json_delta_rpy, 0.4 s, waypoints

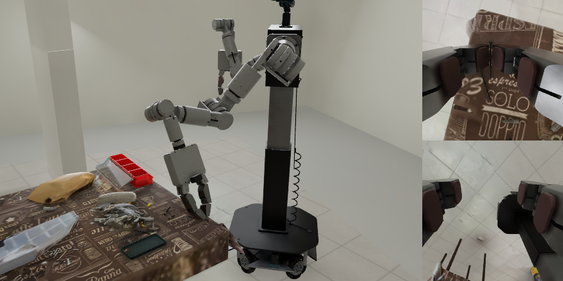R 353 -442 203, 0 2 -100, -100 3 0, 101. L 248 870 30, -37 20 -91, 48 88 0, 16. Base. Head 53 44. Camera -55 2255 864, 18 -92 -34, -98 -19 0

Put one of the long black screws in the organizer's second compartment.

{"right": {"position": {"x": -0.1, "y": -0.1, "z": 0.0}, "rotation": {"roll": 0.0, "pitch": 0.0, "yaw": -0.1}}, "left": {"position": {"x": -3.2, "y": -7.5, "z": 24.4}, "rotation": {"roll": 0.0, "pitch": 0.1, "yaw": -0.1}, "grip": 0.15}, "head": {"pan": -0.2, "tilt": 0.0}}
